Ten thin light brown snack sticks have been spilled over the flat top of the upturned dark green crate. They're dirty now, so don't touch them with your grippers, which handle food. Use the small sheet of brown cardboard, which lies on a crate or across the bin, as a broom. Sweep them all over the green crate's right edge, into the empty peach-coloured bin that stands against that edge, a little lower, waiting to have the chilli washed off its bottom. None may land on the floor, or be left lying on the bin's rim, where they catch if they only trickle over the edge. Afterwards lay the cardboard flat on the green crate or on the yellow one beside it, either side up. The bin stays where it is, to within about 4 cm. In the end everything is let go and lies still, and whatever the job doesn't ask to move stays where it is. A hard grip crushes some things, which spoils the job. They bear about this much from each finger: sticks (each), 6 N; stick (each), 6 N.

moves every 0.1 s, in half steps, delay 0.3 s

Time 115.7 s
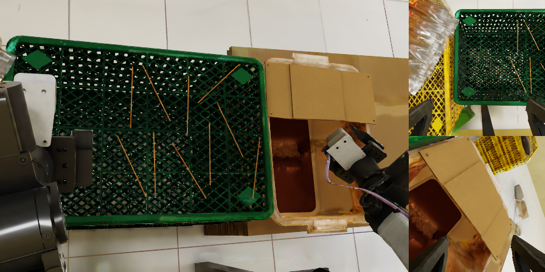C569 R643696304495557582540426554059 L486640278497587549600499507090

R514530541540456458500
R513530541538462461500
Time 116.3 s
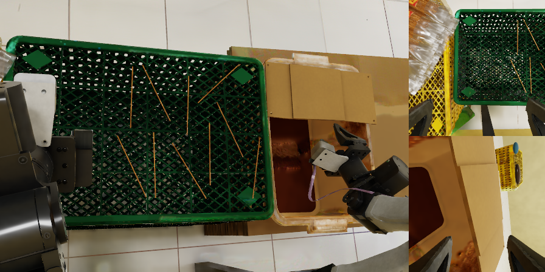C569 R647713310483545588509412547053 L486640278497587549600499507090

R501526516514490491500
R497520510509492496500
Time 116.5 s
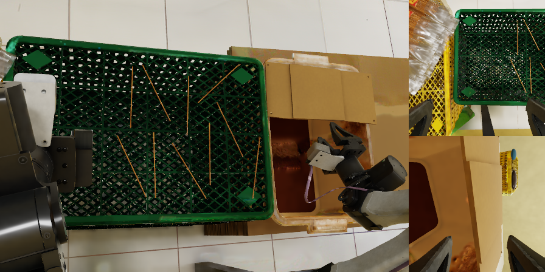C569 R648715312482542589503410543053 L486640278497587549600499507090

R495514509508494497500
R497508510508494497500
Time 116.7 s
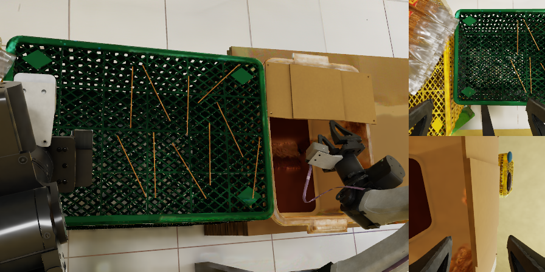C569 R648718313481540590501409541053 L486640278497587549600499507090

R495514509505494498500
R495516504504496500500
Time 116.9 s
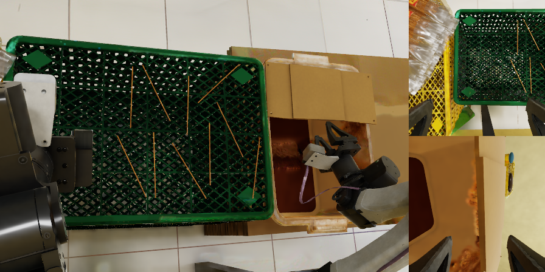C569 R648720313481540590500409541053 L486640278497587549600499507090

R494516503
R494516503
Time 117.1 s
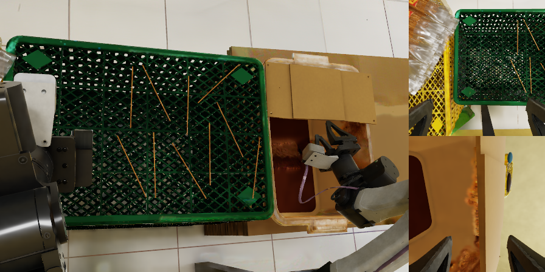C569 R649721314481539590499408540053 L486640278497587549600499507090

R495516504
R497512505
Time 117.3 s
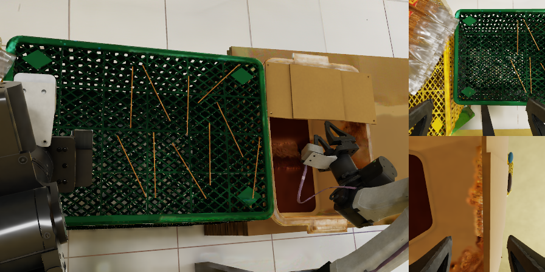C569 R649723314481539590499408539053 L486640278497587549600499507090

R495506504
R495502502
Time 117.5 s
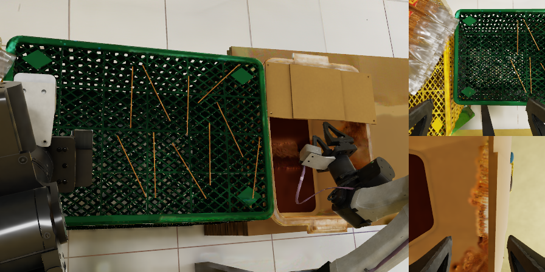C569 R649724314482539590499408539053 L486640278497587549600499507090

R495502502
R495502502
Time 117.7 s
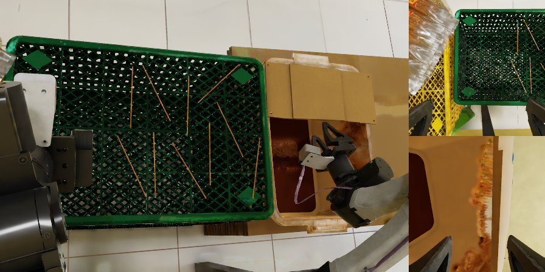C569 R649724314482538591499408539053 L486640278497587549600499507090

R493502501
R494502499
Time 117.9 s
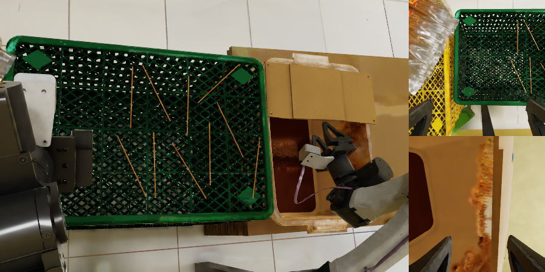C569 R649724315482538591498408538053 L486640278497587549600499507090

R494502499
R496502500
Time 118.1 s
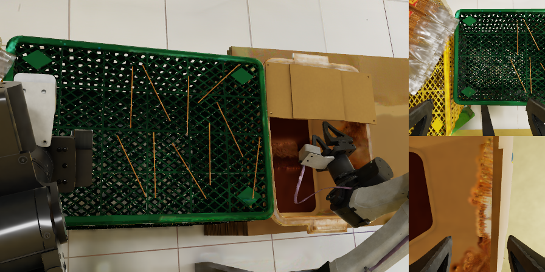C569 R649724315482538591498408538053 L486640278497587549600499507090

hold
hold
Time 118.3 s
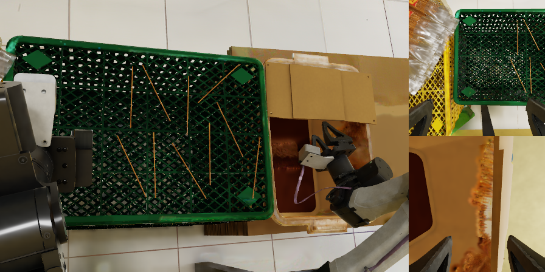C569 R649724315481537591498407538053 L486640278497587549600499507090

hold
hold
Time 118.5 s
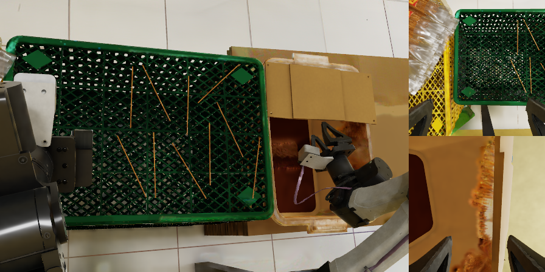C569 R648725315480537591499407538053 L486640278497587549600499507090

R499498515
R499496531
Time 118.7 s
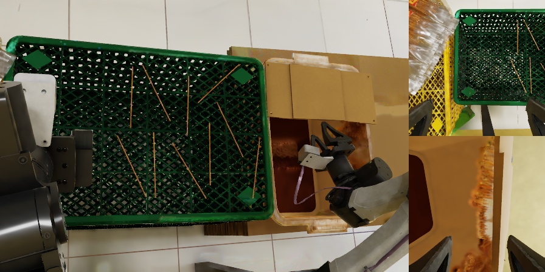C569 R648725315480537591499407538053 L486640278497587549600499507090

R498494542
R500500543
R504504540493504501500
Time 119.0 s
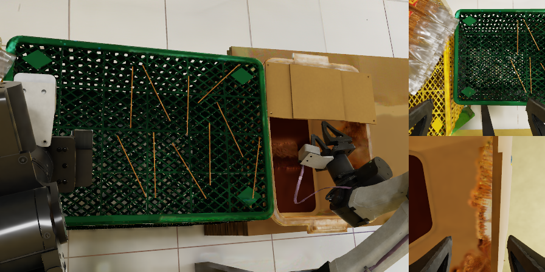C569 R648724317479536591498407536053 L486640278497587549600499507090

R505506541493506501500
R505506541493506501500
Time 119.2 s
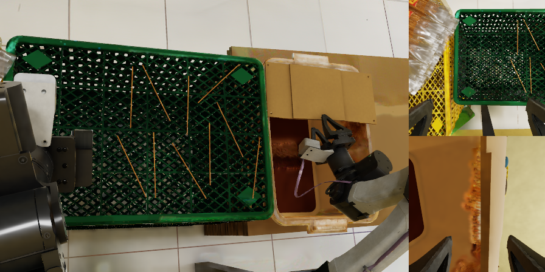C569 R647722321478535591497406535053 L486640278497587549600499507090

R505508541492506503500
R507512526492506503487
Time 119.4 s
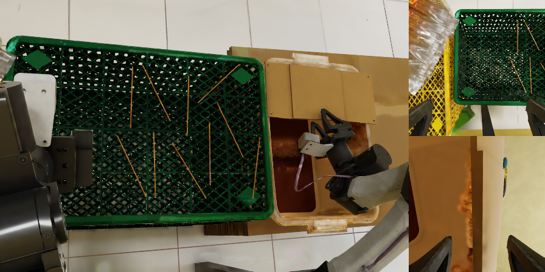C569 R647722325478534591497406535053 L486640278497587549600499507090

R508516511492508503487
R506518497490508502493
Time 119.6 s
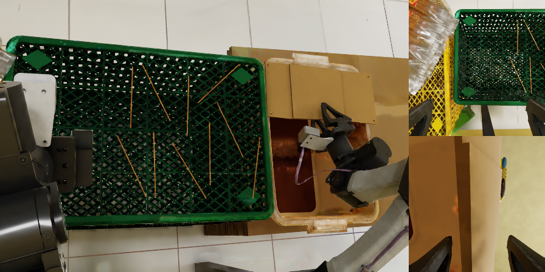C569 R647721329478534591496406534053 L486640278497587549600499507090

R505516494492506503500
R505514496493504501500
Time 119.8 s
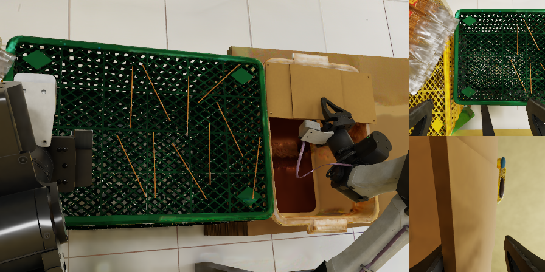C569 R647721331478534591497406534040 L486640278497587549600499507090

R505512496493504501500
R505508496496504500488
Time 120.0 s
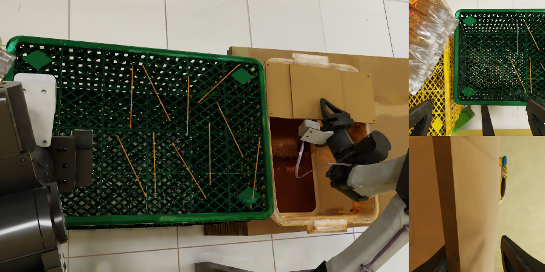C569 R648721330478535591497406535040 L486640278497587549600499507090

R504502497498504499488
R503492499498502499481
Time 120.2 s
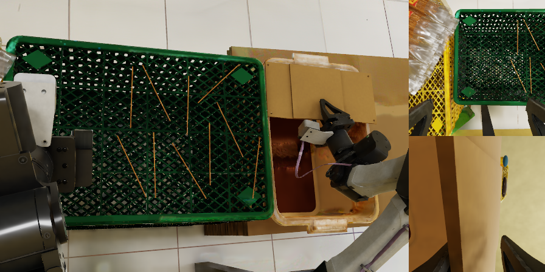C569 R648722330479536591498407537040 L486640278497587549600499507090

R500484500500500500487
R500462500500500500488
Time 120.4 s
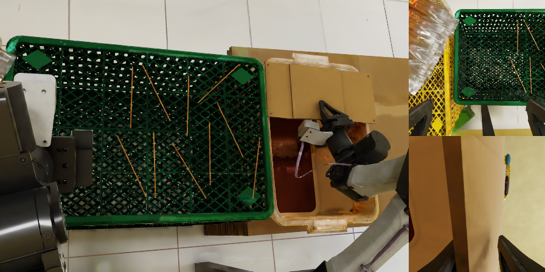C569 R648723330480537591498407538029 L486640278497587549600499507090

R499450497497500501491
R498440495495500502490
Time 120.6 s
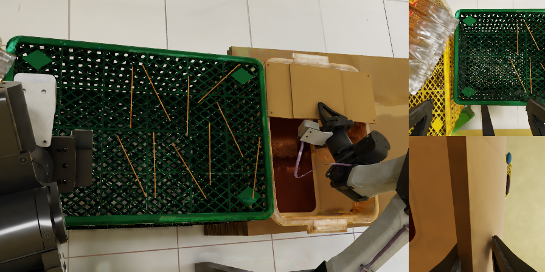C569 R648722330480536591498407536020 L486640278497587549600499507090

R496444491492500503494
R492436489489502503500
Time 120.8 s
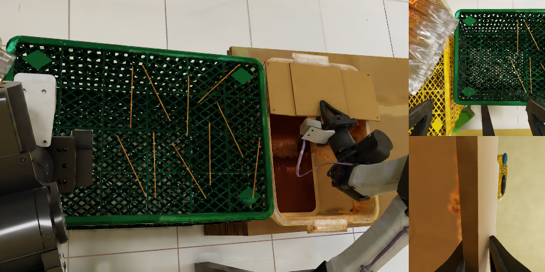C569 R649717331480534592497406534014 L486640278497587549600499507090

R488426489490506502500
R471414494488512501492
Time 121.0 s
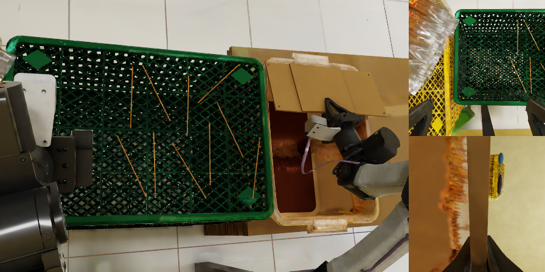C569 R649712331480536591498407536009 L486640278497587549600499507090

R459412496486518501492
R441434492478526504494
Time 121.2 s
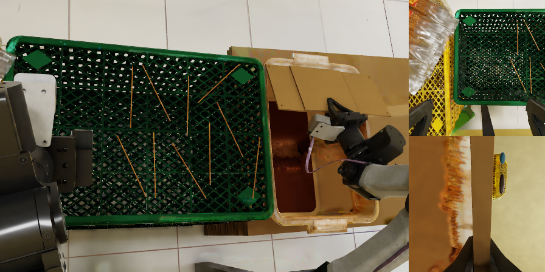C569 R648709330481539590499408539009 L486640278497587549600499507090

R435456486470534505495
R436472480465540506495
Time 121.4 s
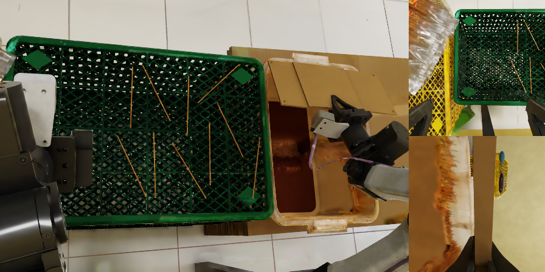C569 R644701330483540590499409541006 L486640278497587549600499507090

R440478477464546508495
R448478475463550510495
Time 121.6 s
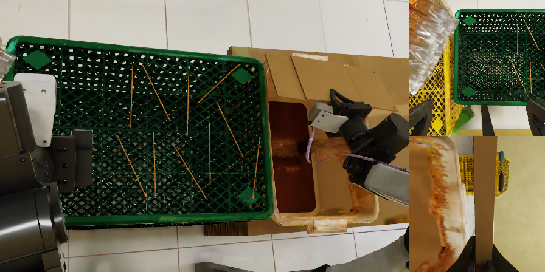C569 R637696330487545588502411546006 L486640278497587549600499507090

R450470478466550509495
R452460484469552511495
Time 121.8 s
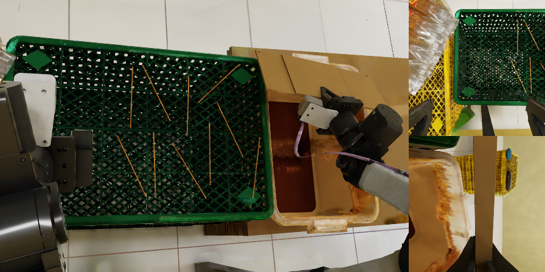C569 R629694329493554584506416554006 L486640278497587549600499507090

R450456483471552512495
R446460478470552514495
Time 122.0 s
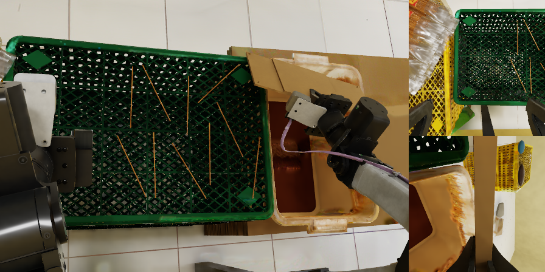C569 R622694327499562578513423562006 L486640278497587549600499507090

R445464476470550514495
R444468473471550516495
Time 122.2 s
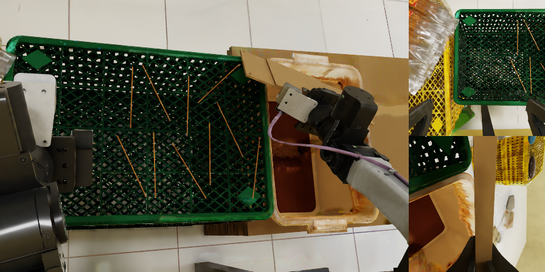C569 R616692327505568573521428566006 L486640278497587549600499507090

R443476470468550517495
R441490467465550520495
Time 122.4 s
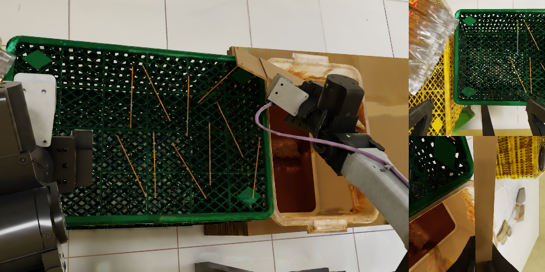C569 R609688326509574567530434569006 L486640278497587549600499507090

R438492463465550520495
R436490462468550522495
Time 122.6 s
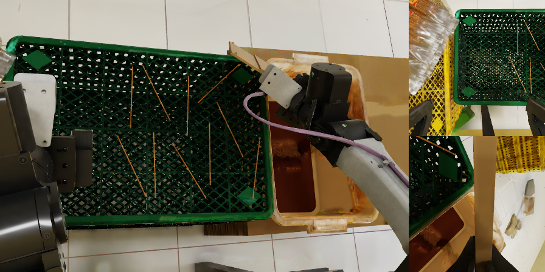C569 R603685326512578562540439569006 L486640278497587549600499507090

R436488462468548522495
R435488464469548524495
